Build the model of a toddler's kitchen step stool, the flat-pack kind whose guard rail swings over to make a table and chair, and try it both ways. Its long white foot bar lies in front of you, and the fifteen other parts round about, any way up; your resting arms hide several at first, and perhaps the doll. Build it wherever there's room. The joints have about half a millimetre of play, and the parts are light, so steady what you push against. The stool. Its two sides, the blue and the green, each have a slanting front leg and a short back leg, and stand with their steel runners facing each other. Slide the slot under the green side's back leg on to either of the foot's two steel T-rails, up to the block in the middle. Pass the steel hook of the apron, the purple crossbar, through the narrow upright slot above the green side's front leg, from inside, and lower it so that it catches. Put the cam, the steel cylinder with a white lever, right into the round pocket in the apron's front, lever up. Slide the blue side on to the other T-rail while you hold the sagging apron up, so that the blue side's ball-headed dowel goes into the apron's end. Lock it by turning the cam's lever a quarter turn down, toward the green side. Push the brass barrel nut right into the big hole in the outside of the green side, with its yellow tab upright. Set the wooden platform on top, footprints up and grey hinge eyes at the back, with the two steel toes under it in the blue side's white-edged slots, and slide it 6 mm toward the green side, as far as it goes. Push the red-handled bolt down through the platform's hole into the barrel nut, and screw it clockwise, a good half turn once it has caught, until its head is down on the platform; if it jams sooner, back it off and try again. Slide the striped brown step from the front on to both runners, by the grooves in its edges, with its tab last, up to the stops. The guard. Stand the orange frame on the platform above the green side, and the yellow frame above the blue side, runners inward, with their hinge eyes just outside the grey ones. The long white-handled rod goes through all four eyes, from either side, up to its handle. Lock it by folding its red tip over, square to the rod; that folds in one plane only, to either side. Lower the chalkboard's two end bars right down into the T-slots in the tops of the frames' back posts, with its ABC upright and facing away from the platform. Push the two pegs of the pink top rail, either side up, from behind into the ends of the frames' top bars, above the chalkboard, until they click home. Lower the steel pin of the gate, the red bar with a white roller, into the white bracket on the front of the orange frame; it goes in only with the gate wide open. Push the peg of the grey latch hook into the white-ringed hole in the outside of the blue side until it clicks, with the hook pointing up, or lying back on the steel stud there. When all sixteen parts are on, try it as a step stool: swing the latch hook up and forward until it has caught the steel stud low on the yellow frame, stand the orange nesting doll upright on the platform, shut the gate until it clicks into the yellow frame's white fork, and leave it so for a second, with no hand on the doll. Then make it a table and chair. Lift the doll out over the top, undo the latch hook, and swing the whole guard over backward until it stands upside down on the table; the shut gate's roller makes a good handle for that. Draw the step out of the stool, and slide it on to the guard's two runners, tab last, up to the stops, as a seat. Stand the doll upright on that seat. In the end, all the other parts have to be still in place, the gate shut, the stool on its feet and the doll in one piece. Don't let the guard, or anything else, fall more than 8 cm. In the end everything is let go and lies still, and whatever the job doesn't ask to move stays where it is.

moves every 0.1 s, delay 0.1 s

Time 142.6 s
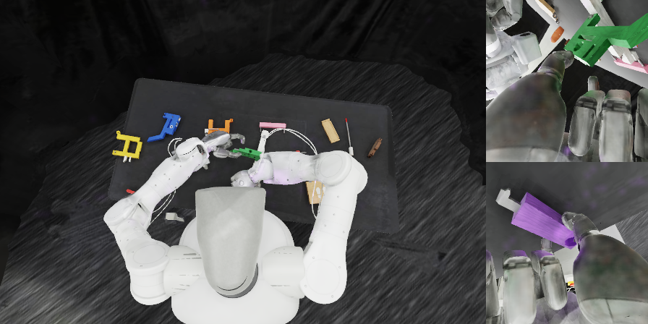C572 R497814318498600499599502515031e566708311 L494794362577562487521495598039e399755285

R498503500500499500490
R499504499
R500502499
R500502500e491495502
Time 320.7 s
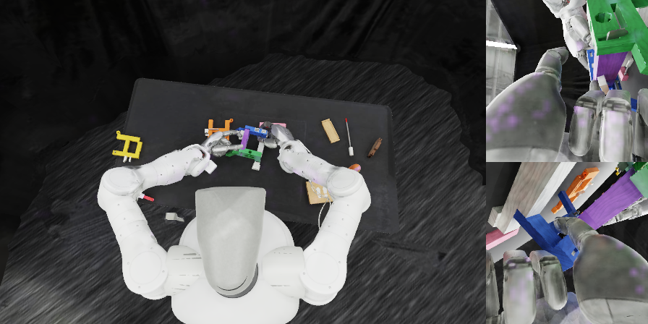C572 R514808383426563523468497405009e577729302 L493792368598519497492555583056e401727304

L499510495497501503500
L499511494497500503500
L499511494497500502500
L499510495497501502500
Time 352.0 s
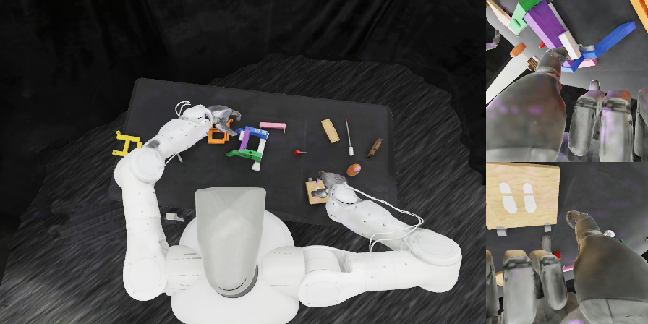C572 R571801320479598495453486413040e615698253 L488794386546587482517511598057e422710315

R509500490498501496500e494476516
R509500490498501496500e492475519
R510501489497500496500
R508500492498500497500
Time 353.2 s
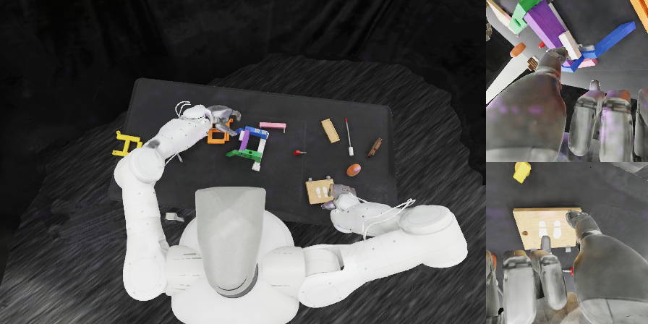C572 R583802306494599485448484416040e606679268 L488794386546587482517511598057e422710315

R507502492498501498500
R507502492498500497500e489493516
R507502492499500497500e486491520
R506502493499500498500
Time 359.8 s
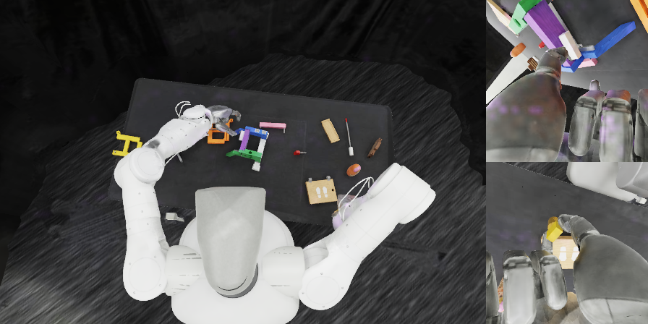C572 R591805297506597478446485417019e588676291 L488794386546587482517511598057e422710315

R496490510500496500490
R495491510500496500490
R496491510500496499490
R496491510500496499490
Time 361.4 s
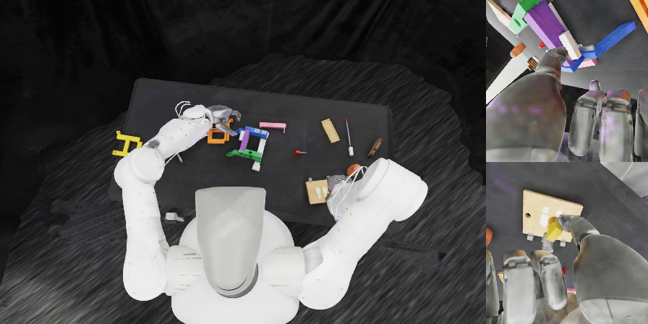C572 R581793313511597480466485407019e576664291 L488794386546587482517511598057e422710315

R489498508500496500490
R488499508500496500490e487499506
R488499508500496500490e486499507
R488499508500495500490
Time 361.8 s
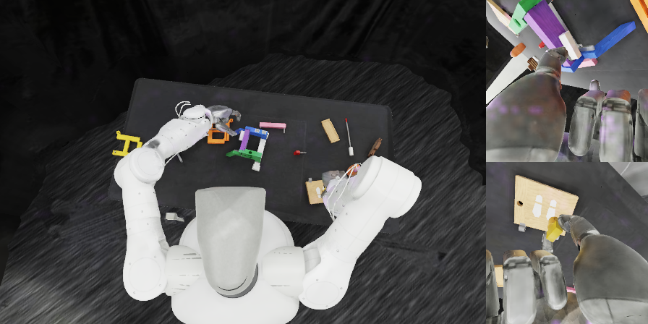C572 R576792316512597481472485405019e573663292 L488794386546587482517511598057e422710315

R489499507500496500490
R488499507500496500490
R488499508500496499490
R494499505
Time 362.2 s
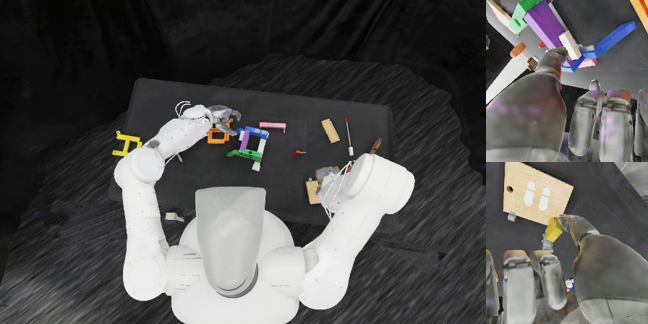C572 R571792320514597482478485404019e570663294 L488794386546587482517511598057e422710315

R493501504501498500490
R489502505501497500490
R487502505500496500490e487502507
R488502505500496500490e486502507
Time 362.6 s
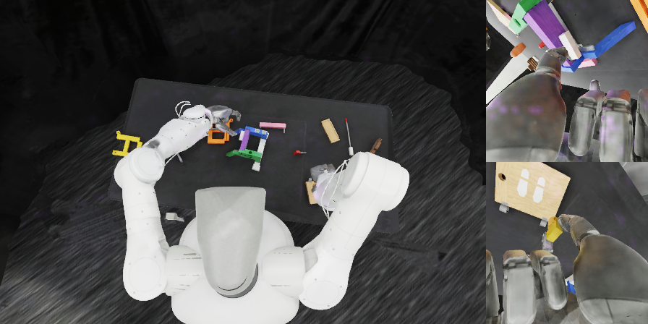C572 R567792322515597483482486403019e567663295 L488794386546587482517511598057e422710315

R488502506500496500490
R487502506500497500490
R487502505500497500490
R488502505500496499490
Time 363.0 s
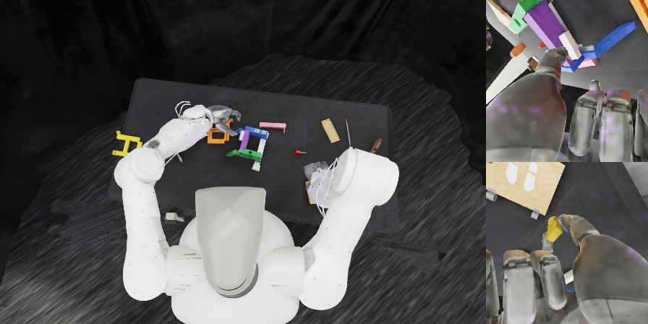C572 R562793324515597484487486402019e563664298 L488794386546587482517511598057e422710315

R492502504
R492503503500498500490
R489504503500498500490
R488504504500497500490e487504506
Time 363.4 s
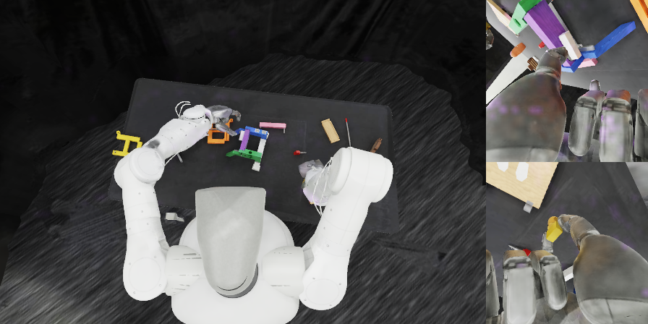C572 R558794326516597484491486401019e560665299 L488794386546587482517511598057e422710315

R488504504500497500490e486504506
R487504504500497500490
R487504504500497500490
R487505504500497500490
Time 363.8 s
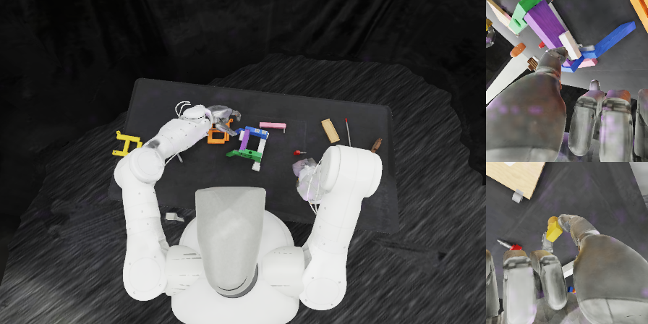C572 R552796328517597485495486401019e556667302 L488794386546587482517511598057e422710315

R487505504500497500490
R492503502
R493503502501498499490
R489505503501498499490
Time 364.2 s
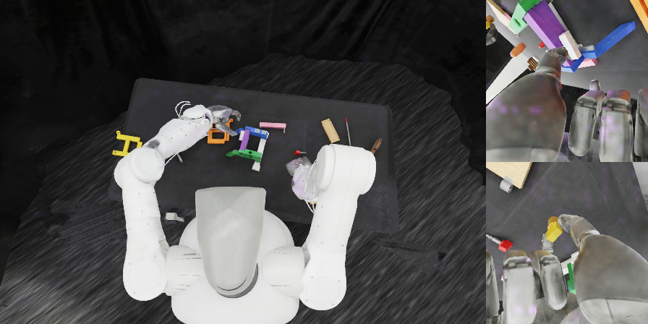C572 R548798329517597486499486401019e554669303 L488794386546587482517511598057e422710315

R487506503500497500490
R488506502
R487505502500497500490
R488505503500497500490
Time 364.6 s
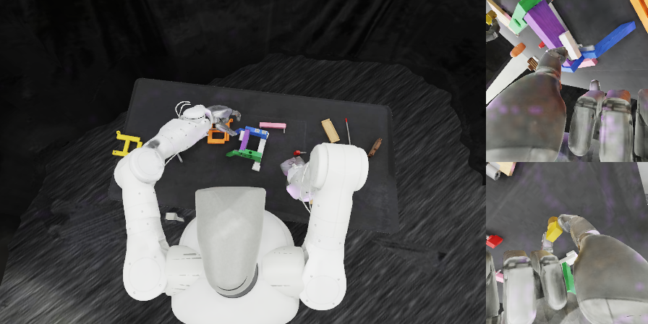C572 R543800330518597487503486401019e551671305 L488794386546587482517511598057e422710315

R488506503500497500490e500507504
R487506502e501507504
R492504501500499500490
R493505501500498499490
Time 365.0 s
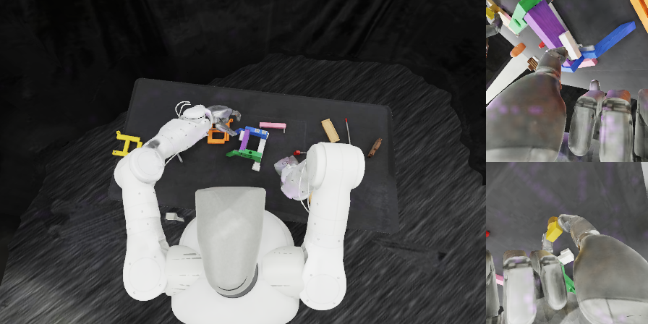C572 R538802331518597487506486401019e550674307 L488794386546587482517511598057e422710315

R490507502
R488508501500498500490
R489508501
R490507501500498500490
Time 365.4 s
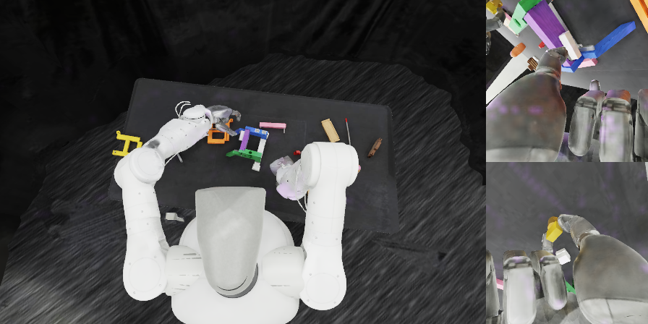C572 R534805332519597488508486401019e548676308 L488794386546587482517511598057e422710315

R491506501e501508503
R492506501500498500490e503508503
R493506501
R495504501
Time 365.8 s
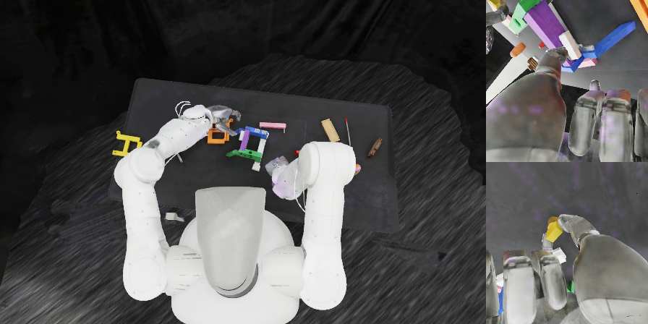C572 R530808332519597488511486402019e547679310 L488794386546587482517511598057e422710315

R496504500
R497506500501499500490
R497506501
R498505501
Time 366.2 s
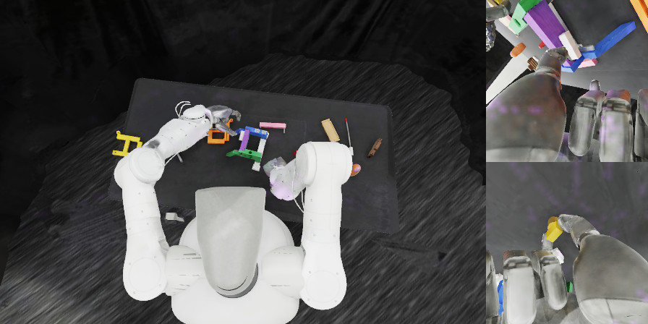C572 R528810332519598489512486402019e546682310 L488794386546587482517511598057e422710315

R498505500
R498504500e505505502
R498504501e506505502
R499504501
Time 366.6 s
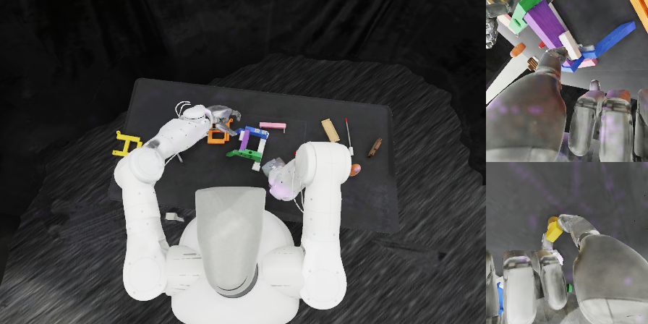C572 R527812332519598489512487402019e546684311 L488794386546587482517511598057e422710315

R498503500
R498503500
R499503500
R499503501
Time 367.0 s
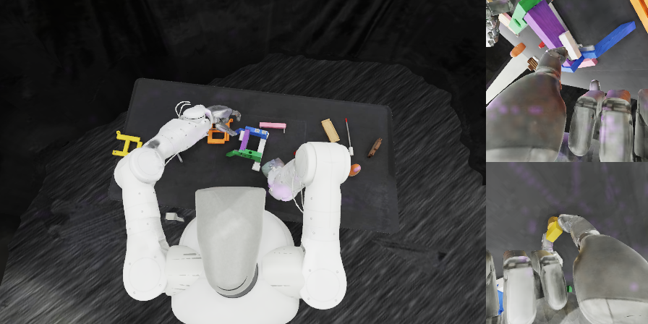C572 R527813332519597489512487402019e546685312 L488794386546587482517511598057e422710315

R500503501
R500503500
R500503500
R500503501
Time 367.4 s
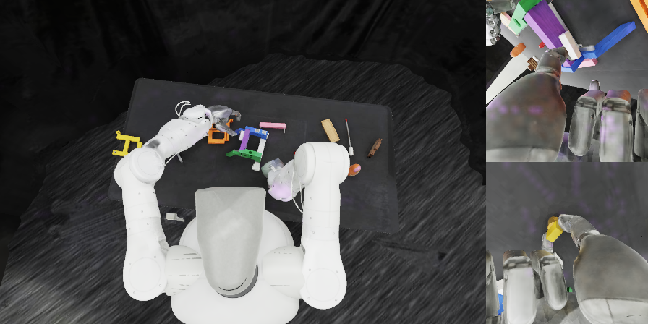C572 R527815332519598489512487402019e546687312 L488794386546587482517511598057e422710315

R500503501
R500502500
R500502500
hold
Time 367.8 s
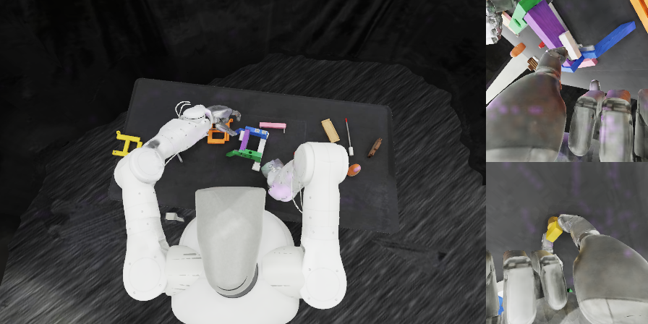C572 R527816332519598489512487402019e546688312 L488794386546587482517511598057e422710315

hold
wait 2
R500500501500499500514
R500500501500499500509
R500500500500500500508
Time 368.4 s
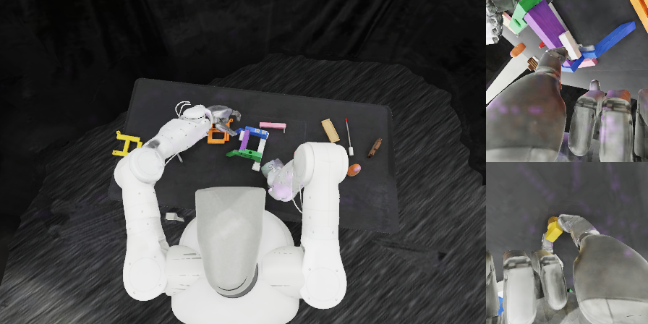C572 R527816333519598489513487402021e546688312 L488794386546587482517511598057e422710315

hold
hold
hold
R502498499500500500519
R504496499500500500519
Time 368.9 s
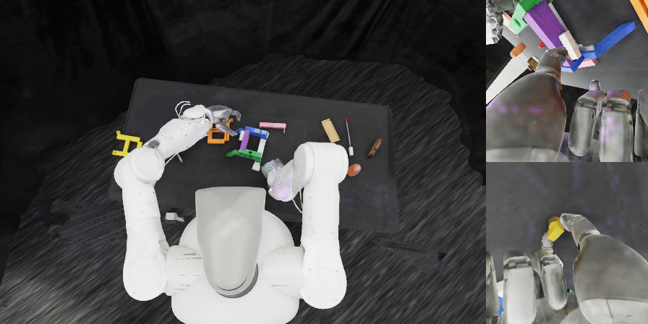C572 R527816332519598489513487402028e546688312 L488794386546587482517511598057e422710315

R503497500500500500510
hold
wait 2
R500496501
R499492501
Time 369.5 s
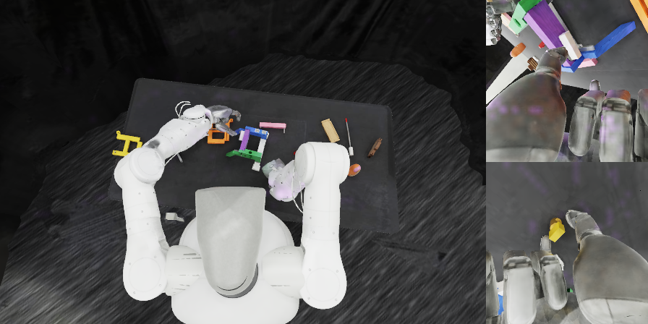C572 R528815332520597489513487402041e547686312 L488794386546587482517511598057e422710315

R499489501
R499487501
R498486501
R499491501
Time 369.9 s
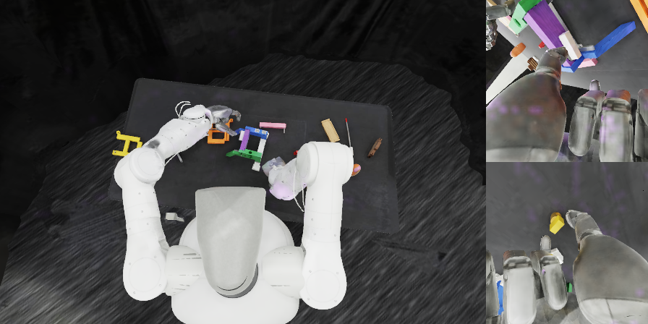C572 R527810333520597489513487402041e547682311 L488794386546587482517511598057e422710315

R505494500
R510493499
R511492500
R510493501
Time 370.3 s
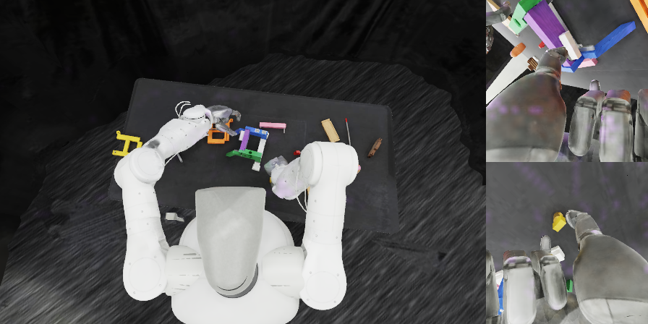C572 R530807333520597489513486402041e549679309 L488794386546587482517511598057e422710315

R511496500
R513499499
R514500499
R514499500
